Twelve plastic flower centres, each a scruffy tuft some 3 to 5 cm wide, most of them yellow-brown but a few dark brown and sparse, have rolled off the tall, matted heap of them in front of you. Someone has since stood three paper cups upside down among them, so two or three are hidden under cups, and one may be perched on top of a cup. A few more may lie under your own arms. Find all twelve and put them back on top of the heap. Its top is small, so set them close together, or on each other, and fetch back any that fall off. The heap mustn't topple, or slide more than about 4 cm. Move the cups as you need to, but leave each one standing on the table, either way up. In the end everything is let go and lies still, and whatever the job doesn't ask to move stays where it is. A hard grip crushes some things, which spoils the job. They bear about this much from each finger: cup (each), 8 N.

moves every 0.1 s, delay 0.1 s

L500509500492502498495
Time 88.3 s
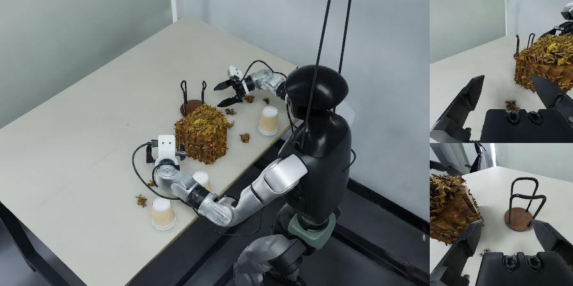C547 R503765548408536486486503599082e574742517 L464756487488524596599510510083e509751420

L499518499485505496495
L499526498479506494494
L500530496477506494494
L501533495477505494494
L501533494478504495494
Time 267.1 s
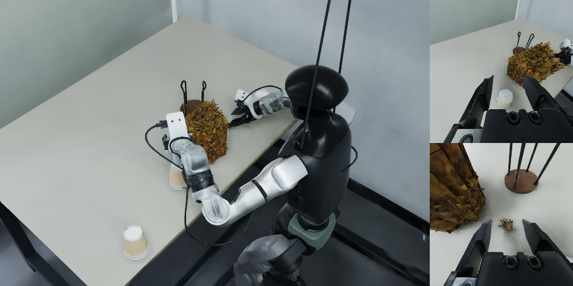C547 R516781536422560517522501597051e593749515 L473737477478549584597499526050e503730406

hold
hold
R499511502500500500495
R498523503500500500495
R498526504500501499494
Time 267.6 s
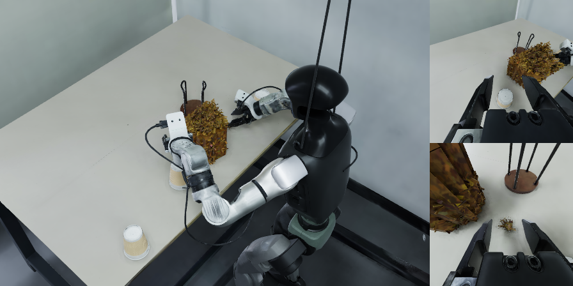C547 R516782536422560518523500597049e593750515 L473737477478549584597499526050e503730406

R499522502500500499495
R500512501500500499494
R500506500500500500494
R500503498499500499494
R500503498499499499494
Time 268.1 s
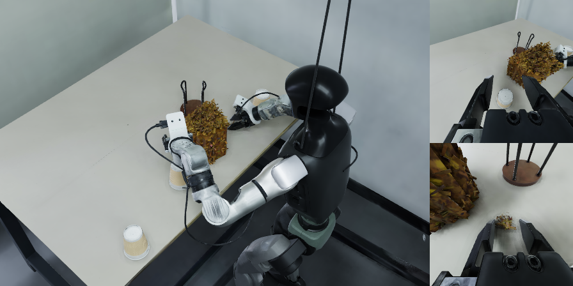C547 R516788538422560519523500597039e592751513 L473737477478549584597499526050e503730406

R500503498499500499494
R500503498499500499494
R501503498499500499494
R501503498499499499494
R501503498499499499494
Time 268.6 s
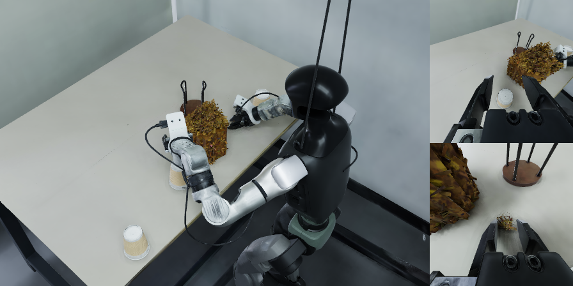C547 R515788538422560519524500597030e592751513 L473737477478549584597499526050e503730406

R501503499499500499494
R501502499500500499494
R501502499500500499494
R501502499500500499495
R501502499500500499507
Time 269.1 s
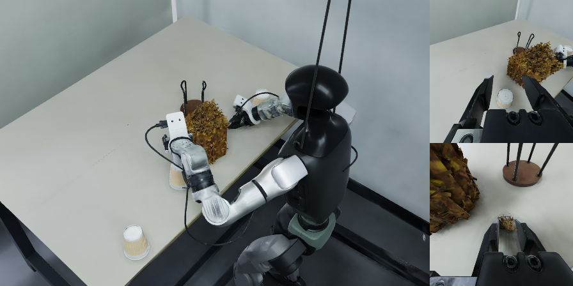C547 R515788538422560519523500597026e591751513 L473737477478549584597499526050e503730406

R501498499
R501494499
R500486499
R500479501
R498469503
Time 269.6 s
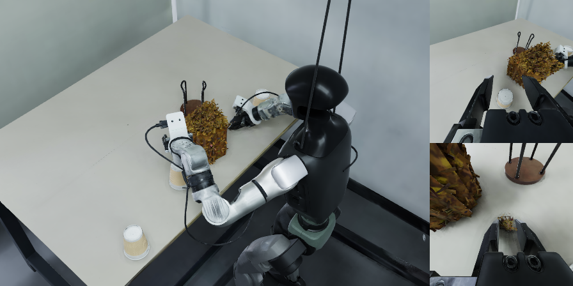C547 R516788536424563517522500597026e592751514 L473737477478549584597499526050e503730406

R495459505501501505500
R495467505501501505500
R496479504501500504500
R496487505502500504500
R496488505502501504500
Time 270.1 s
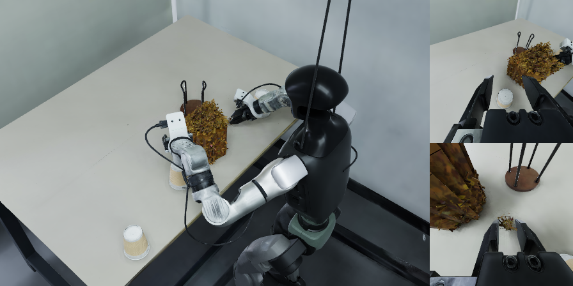C547 R517780536425564516522501597026e592748516 L473737477478549584597499526050e503730406

R495488505502501504500
R495488505502501504500
R496491504502501503500
R497494503
R499496502
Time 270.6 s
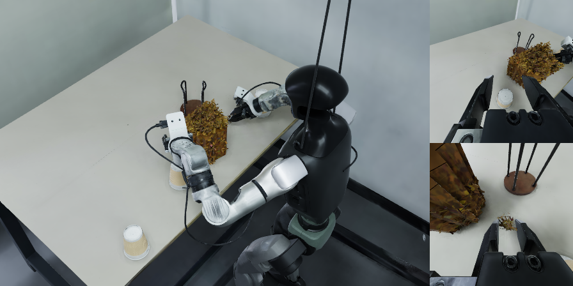C547 R516778537423562518523501597026e592748516 L473737477478549584597499526050e503730406

R499498501
hold
hold
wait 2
R496486498500498501500
R491473496500496503500
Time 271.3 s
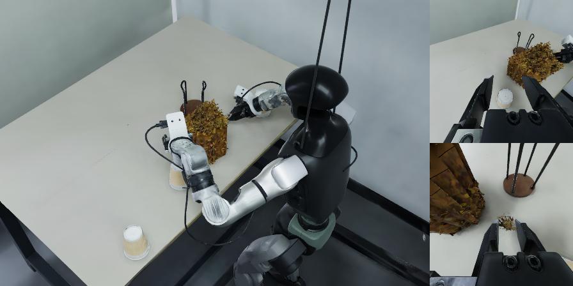C547 R515777537422561518523500597026e591747516 L473737477478549584597499526050e503730406

R488457493500494504500
R487450492500493505500
R486446490500492504500
R485447488500491503500
R481453480499491501500
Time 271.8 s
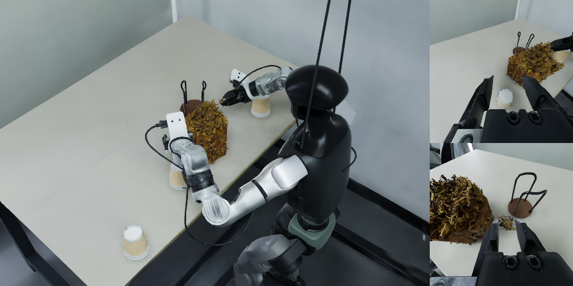C547 R508755535416553512513499599026e585740521 L473737477478549584597499526050e503730406

R479460473498491499500
R479477468498492497500
R482491470498494496500
R485500475498495496500
R490501484499497497500
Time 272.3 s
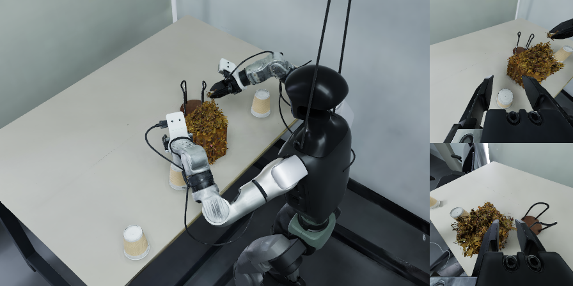C547 R498740523415552500500500600026e573733522 L473737477478549584597499526050e503730406

R493506488500498497500
R494509488500498498500
R493510487
R494508490500498499500e499500499
R495507492e500499500
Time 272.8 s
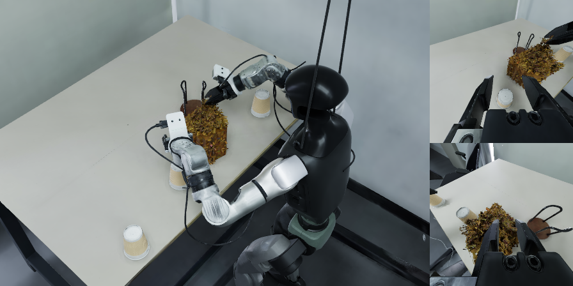C547 R495741517416554497497500600026e569733520 L473737477478549584597499526050e503730406

R498508494
R498508495
R499510497
R499509497
R499506498500499500514
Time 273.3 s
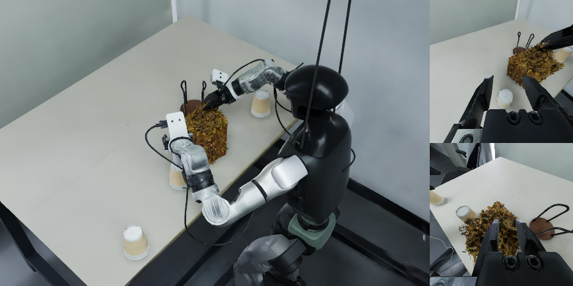C547 R494744515416554496496501600026e569734520 L473737477478549584597499526050e503730406

R499504499500499500511
R500503499500499500507
R500502500
hold
hold
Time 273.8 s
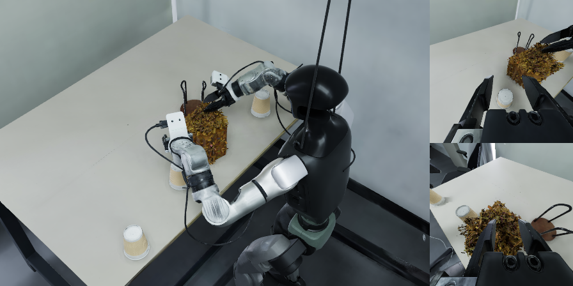C547 R494745515416554496495501600036e570734520 L473737477478549584597499526050e503730406

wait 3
R500495500
R500488500
R511486510500502500500
R523487519499503502500
R521491517
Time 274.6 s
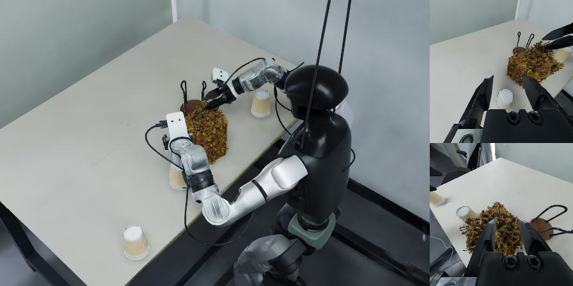C547 R496743517416554497497500600036e571733520 L473737477478549584597499526050e503730406

R521492514500500503507
R524493515500500503507
R528494520500502503505
R528491518499502503508
R529490518499502503508
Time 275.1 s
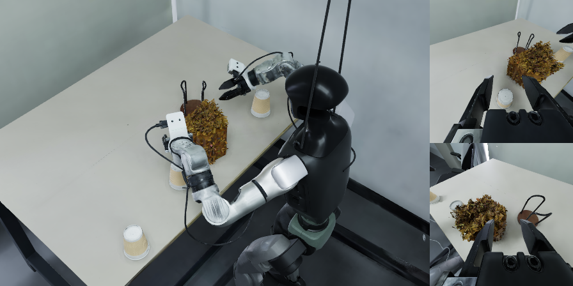C547 R507741526415552501501500600044e583733524 L473737477478549584597499526050e503730406

R528490518500502503505
R517492510
R514492508
R514494508499501502500
R515495510
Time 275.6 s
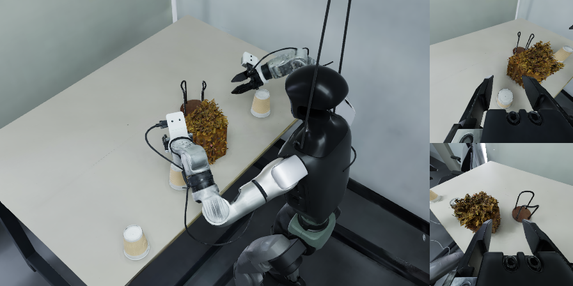C547 R517739532414550502503501600050e593731524 L473737477478549584597499526050e503730406

R512494508
R510494507500501501500
R509496506
R508497506
R508497506
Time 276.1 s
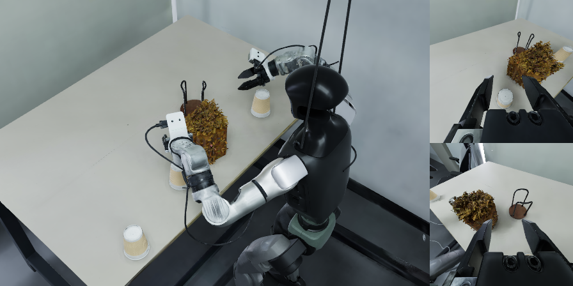C547 R522738535413550503504501600050e597730524 L473737477478549584597499526050e503730406

R508496507500502501500
R506497506
R504498504
R502498502
R502499502
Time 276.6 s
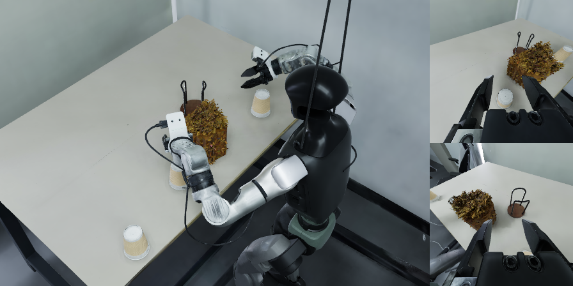C547 R524738537413550504505501600050e600730524 L473737477478549584597499526050e503730406

R502499502
R501499502
R501499502
hold
hold
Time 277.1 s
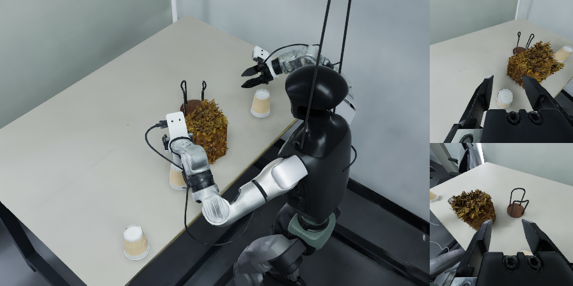C547 R524737537413549504506501600050e600730523 L473737477478549584597499526050e503730406

hold
hold
hold
hold
hold
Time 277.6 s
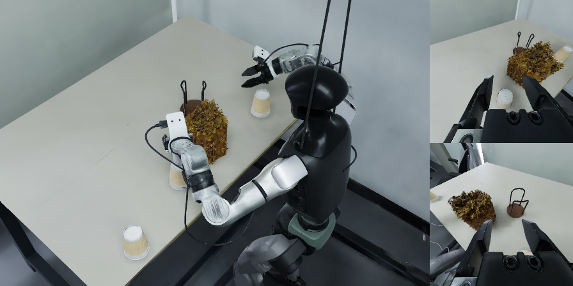C547 R524737537413549505506501600050e600730523 L473737477478549584597499526050e503730406

hold
hold
hold
hold
hold
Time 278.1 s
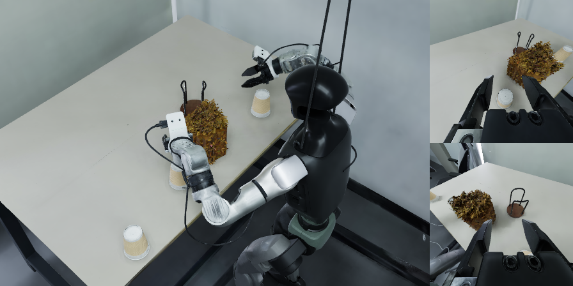C547 R524737537413549505506501600050e600730523 L473737477478549584597499526050e503730406

hold
hold
hold
hold
hold
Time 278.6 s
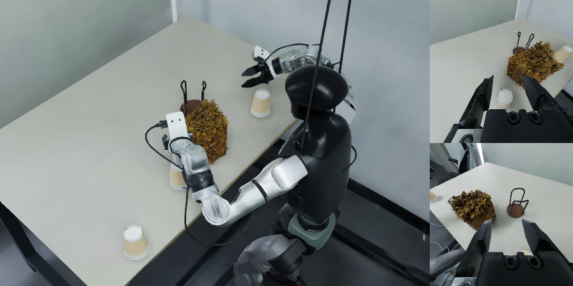C547 R524737537413549505506501600050e600730523 L473737477478549584597499526050e503730406

done
